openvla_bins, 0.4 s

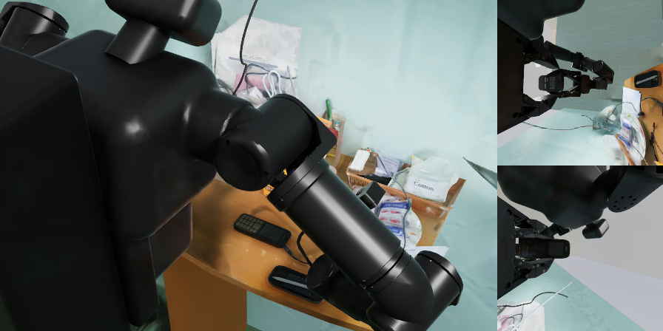R 30 -45 1120, -65 -75 -11, 52 -55 65, 50. L -5 -28 1157, 84 28 -45, 53 -56 64, 69. Camera 1035, 0 -76 -65

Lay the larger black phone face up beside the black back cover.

131 144 139 114 142 112 92 125 126 129 128 128 128 172
